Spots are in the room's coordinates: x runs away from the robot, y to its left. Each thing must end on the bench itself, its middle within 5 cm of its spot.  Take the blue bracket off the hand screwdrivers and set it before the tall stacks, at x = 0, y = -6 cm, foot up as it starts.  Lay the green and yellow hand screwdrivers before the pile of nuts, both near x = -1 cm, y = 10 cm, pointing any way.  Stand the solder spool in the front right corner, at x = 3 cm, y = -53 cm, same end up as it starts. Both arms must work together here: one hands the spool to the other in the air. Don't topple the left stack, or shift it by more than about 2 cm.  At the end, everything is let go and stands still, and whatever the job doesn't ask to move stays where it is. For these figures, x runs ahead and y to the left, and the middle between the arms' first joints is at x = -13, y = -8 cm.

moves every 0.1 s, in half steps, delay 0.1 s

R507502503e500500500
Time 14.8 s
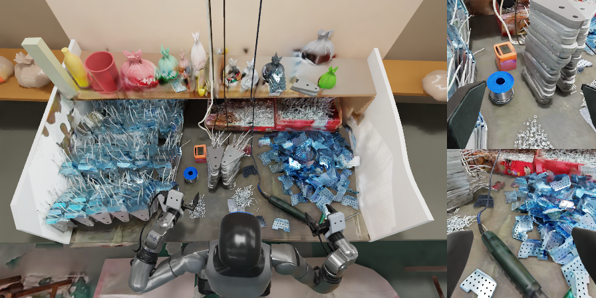C562 R586739313465535587594510534082e586758257 L469745336536533587593497463082e437740259

R524512511496504501500e502498502
R550526521490510501500e505496503
R571550530482514499500e507494505
R585580530473516494500e507494505
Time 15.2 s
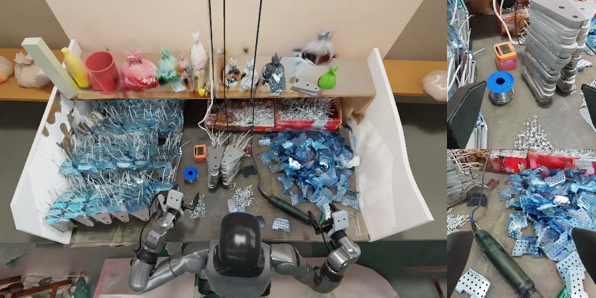C562 R591742316467537587595513530082e586758257 L469745336536533587593497463082e437740259

R588608523462516489500e507494505
R582624510455512484500e507494505
R570624496453508481500e507494505
R553606486457502482500e505494505
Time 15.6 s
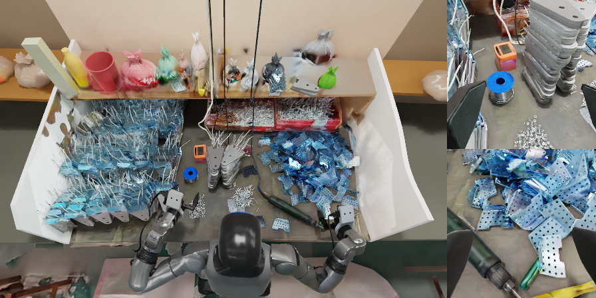C562 R605760320477558578597515518082e587757258 L469745336536533587593497463082e437740259

R532570487469500484500e505496503
R517530493486498490500e502496502
R508504499497498492500
R504494501
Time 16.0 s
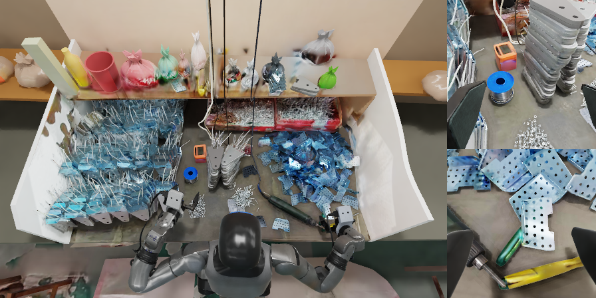C562 R610773318481571567598513514082e588757259 L469745336536533587593497463082e437740259

R503492504
R503490504
R503490504
R503490504
R503490504
R503490504
R503490504
R503490504
R503490504
R503490504
R502490502
R502492502
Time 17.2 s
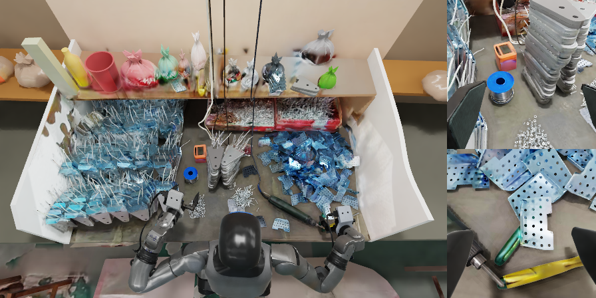C562 R610773318482572567598512515082e588756259 L469745336536533587593497463082e437740259

R502494502
R502496502
R502496500
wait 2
R499508506500500500460
R498518510500500498460
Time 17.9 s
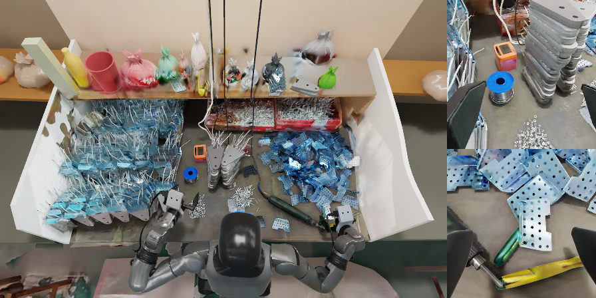C562 R610772318482572567598511515074e588756259 L469745336536533587593497463082e437740259

R496530515498500498460
R496532513498500498478
R496532513500500500490
R496532513
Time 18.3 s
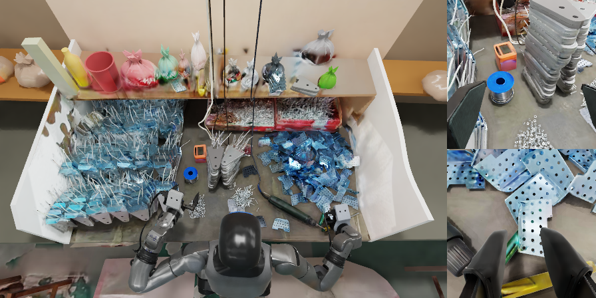C562 R610776321483572567598509515027e587758260 L469745336536533587593497463082e437740259

R496534515
R496532515
R495522509
R497510505
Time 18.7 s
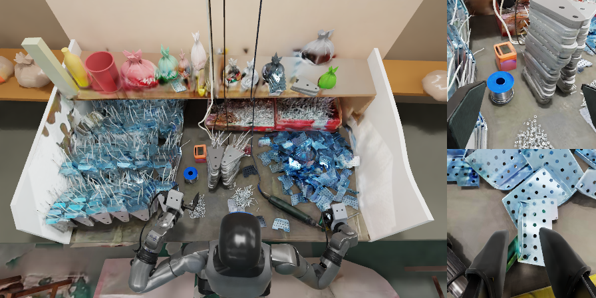C562 R610781323483572567599509515026e586760261 L469745336536533587593497463082e437740259

R498504502498500500474
R498502502500500500474
R498502502500500500489
hold
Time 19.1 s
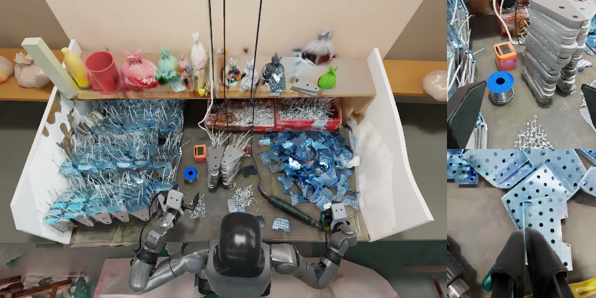C562 R610782323484573567599509515002e586761262 L469745336536533587593497463082e437740259

hold
hold
R497468505
R497434507
R499410518
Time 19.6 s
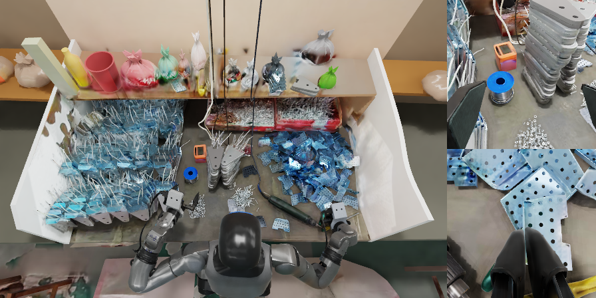C562 R610779323485573566599508514002e587759262 L469745336536533587593497463082e437740259

R498408527
R497442519
R497476507
R498496500
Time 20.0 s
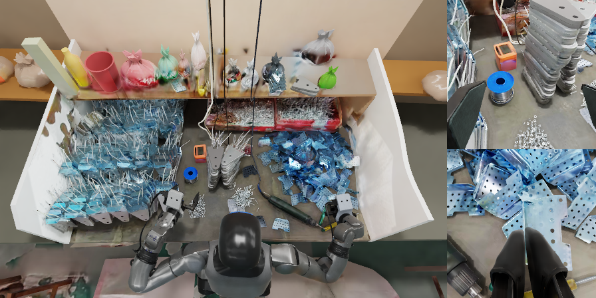C562 R610766327485573567599507514002e592753266 L469745336536533587593497463082e437740259

R498496500
R498496500
R498496502
hold
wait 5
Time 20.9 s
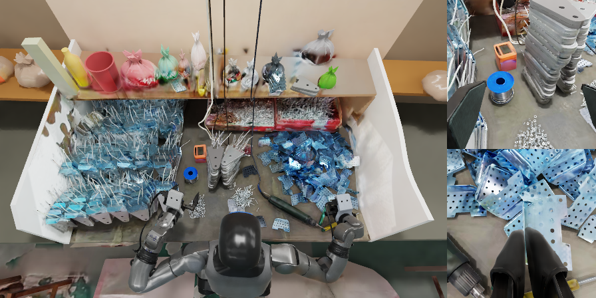C562 R610766327484573567599508514002e592753266 L469745336536533587593497463082e437740259

hold
R481496509502488500498e502498502
R425490527503458495498e503494510
R344486541505414493498e507490517
R271488526505378493498e510486525
R228496479502354500498e510484527
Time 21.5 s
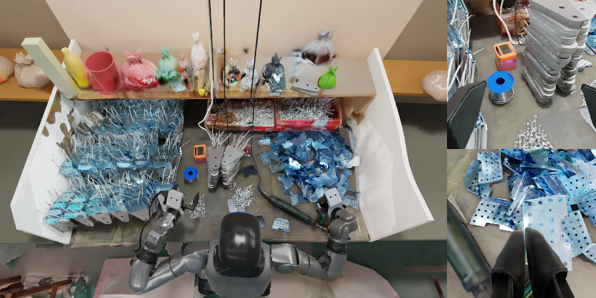C562 R594764332466572561589505545002e593751268 L469745336536533587593497463082e437740259

R227504419497348508498e508484525
R261504373490358518498e507484523
R322502361487384520498e505488518
R389498389488422516498e501494510
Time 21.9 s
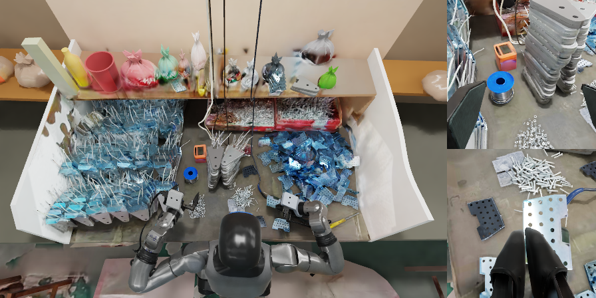C562 R552763321429570511523508597002e594748273 L469745336536533587593497463082e437740259

R449498439494462511498e501498504
R480498477497486507498
R493500493
R495500497
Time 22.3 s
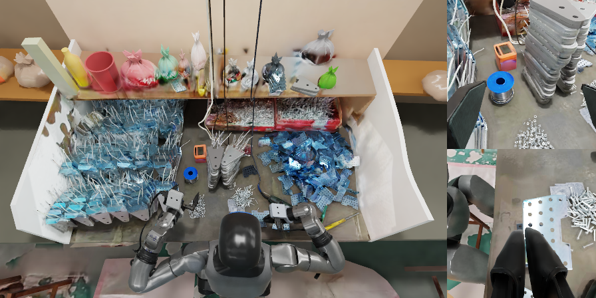C562 R543763311425566491499512599002e595747274 L469745336536533587593497463082e437740259

hold
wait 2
R486506500500496500498
R476512502500492498498
R472516500499490496498
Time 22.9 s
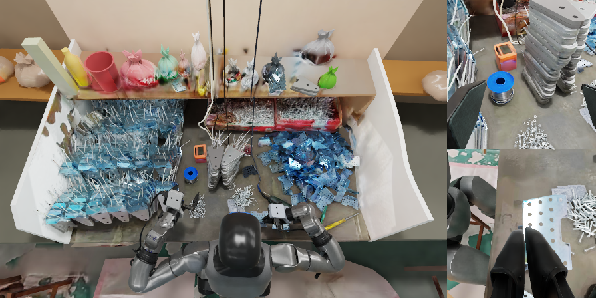C562 R541763311425566489496512599002e595747275 L469745336536533587593497463082e437740259

R471520498499492496498e502486526
R471522498499492496498e500488526
R469518498500490498498
R475514498500492498498
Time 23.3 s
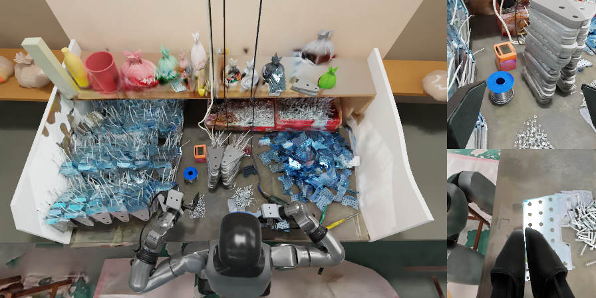C562 R536766311428568486491510599002e595745280 L469745336536533587593497463082e437740259

R475516496497494496498
R473516498497494494498
R469516498497492494498
R471518496497492492498
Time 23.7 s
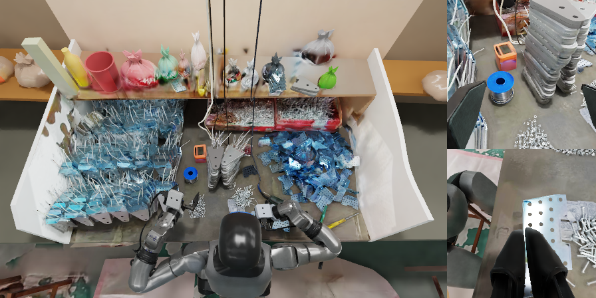C562 R531767311430569482485510598002e593746287 L469745336536533587593497463082e437740259

R471520494497492492498
R471518494499492492498
R475518496499494492498
R477518493501496492498
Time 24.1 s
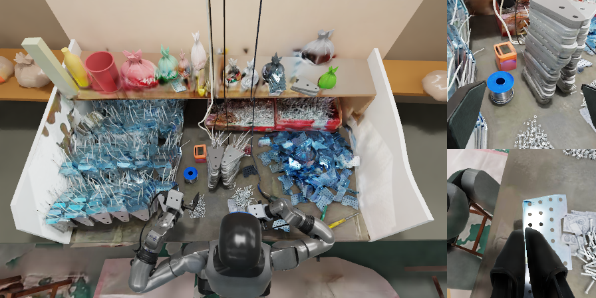C562 R526769311434572478480511597002e590749294 L469745336536533587593497463082e437740259

R476520489503496492498
R476522487505494491498e482500531
R476522487505492491498e480500531
R477522483503492492498
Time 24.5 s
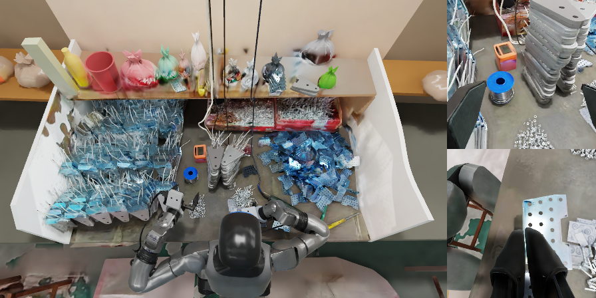C562 R522772309438576478478510597002e586750299 L469745336536533587593496463082e437740259

R475522481503492492498
R482526487505496493498
R487530494505498493498
R491534495503498495498
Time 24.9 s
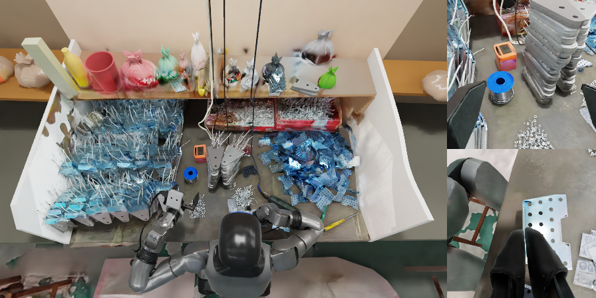C562 R518776306443579476474510596002e583751303 L469745336536533587593496463082e437740259

R492526497
R492526501
R492528501
R494528501e504500497
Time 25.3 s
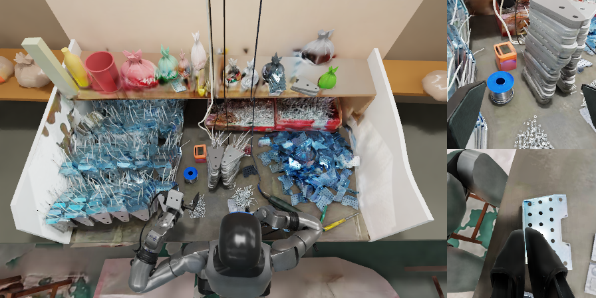C562 R517781306445580476474511596002e582753303 L469745336536533587593496463082e437740259

R494516503e502496502
R496506501
R496502499
hold
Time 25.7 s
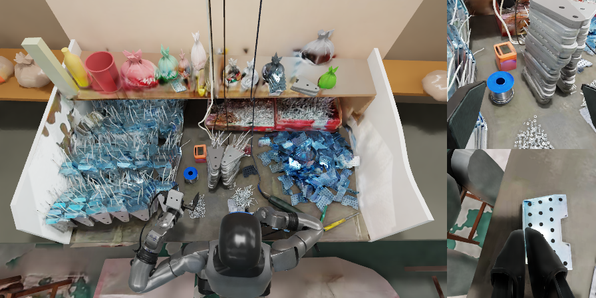C562 R517784306444580477474509596002e583752302 L469745336536533587593496463082e437740259

R498502498502498500514
R498502498502498500512
R498500500502498500508
hold
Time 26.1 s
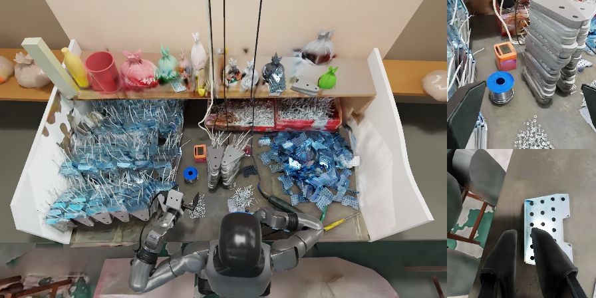C562 R517784306444580477473510596013e583752302 L469745336536533587593496463082e437740259

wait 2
R505458505500502502500
R511418508498506502500
R514418512491518505500
R513442516485528506500
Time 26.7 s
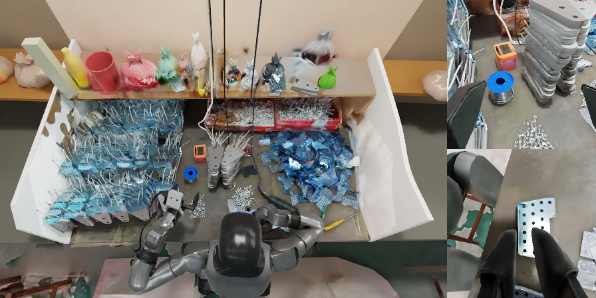C562 R518776307443579479476509597013e583750303 L469745336536533587593496463082e437740259

R513464522481536509518
R512470525481538509519
R510474527481538509510e510496488
R510476527481536509500e513490490
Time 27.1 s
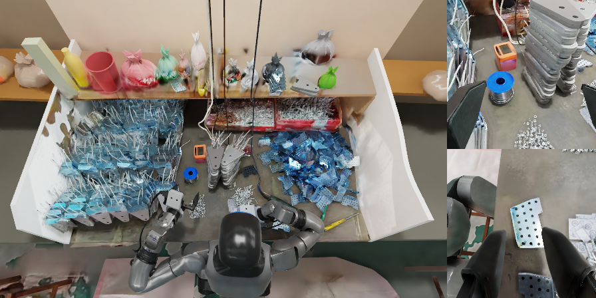C562 R520770311436575482495519598031e584751302 L469745336536533587593496463082e437740259

R511476523479536511500
R507474523482536513500
R506482515487524508500
R503490506492510503500e506492497
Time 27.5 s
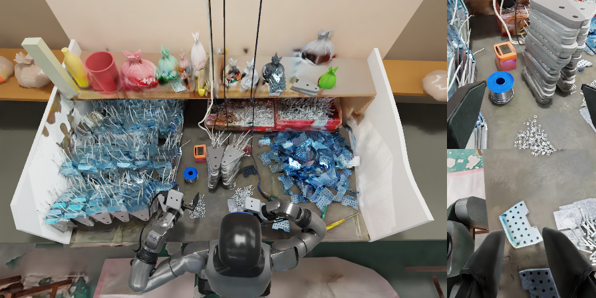C562 R522766315429570490515529595031e586750300 L469745336536533587593496463082e437740259

Re506490499
hold
R496498501
R496498501
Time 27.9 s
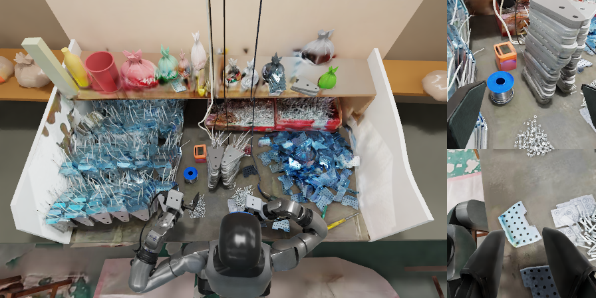C562 R523766315429570491517531594031e586749300 L469745336536533587593496463082e437740259

R496498501
R496496503
R498496500
hold
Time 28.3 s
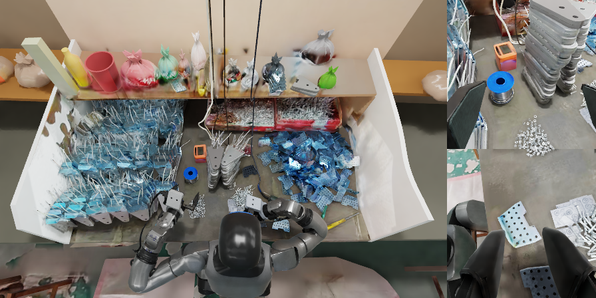C562 R523766316429570491518531594031e586749300 L469745336536533587593496463082e437740259

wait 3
R499498504500504502500e500502498
R500496514501510506500e501506494
R504492530503520508500e502512488
R511488549506532511500e501518482
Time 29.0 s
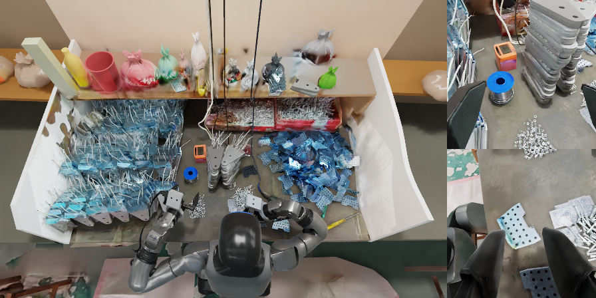C562 R523766317427568493520531593031e586750299 L469745336536533587593496463082e437740259

R523484563506544515500e502524475
R539484573506554515500e503528467
R559484582506564515500e503528463
R581488585504572514500e502528457
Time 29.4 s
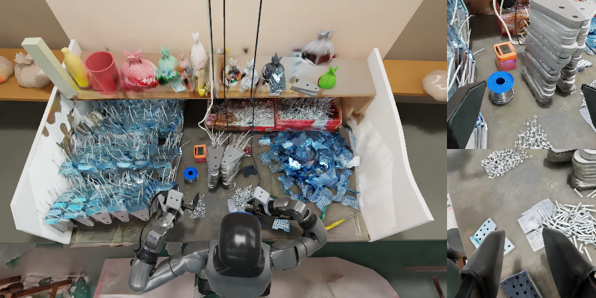C562 R528764327423562516543532584031e587754294 L469745336536533587593496463082e437740259

R607494581502580512500e503528449
R632502570499586510500e502526443
R653510552497590507500e501524439
R672516531494592503500e499518436
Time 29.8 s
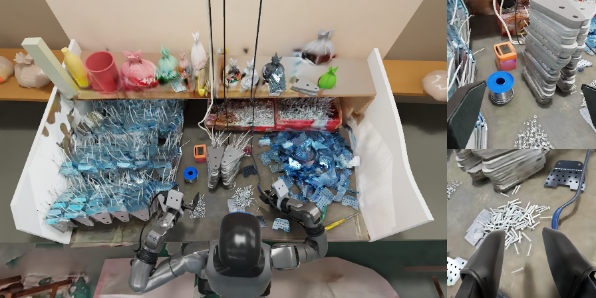C562 R547765339436557552576537553031e587759285 L469745336536533587593496463082e437740259

R685520505492592499500e498514434
R691524476490592498500e496510432
R689524450487588496500e494504434
R679522427485584492500e493500436
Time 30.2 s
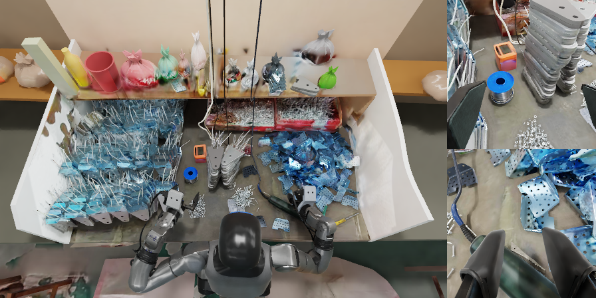C562 R579771338474562574592538500031e587762272 L469745336536533587593496463082e437740259

R663516409484578490500e494496442
R641512400484570490500e492494445
R619506400486560490500e491492453
R592500410487548492500e492490463
